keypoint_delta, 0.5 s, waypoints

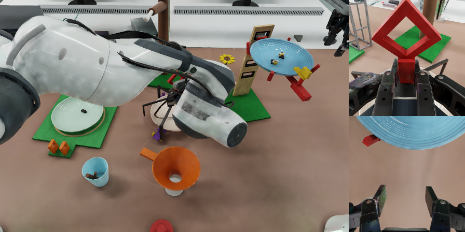R 515 387 625, 0 100 1, -12 -1 99, 54. L 22 565 598, -41 39 83, 90 0 44, 20. Camera 728, 2 76 65, 100 -3 0

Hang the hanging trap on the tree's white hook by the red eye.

R500500500499501504501501496 L334347510611497501644497542
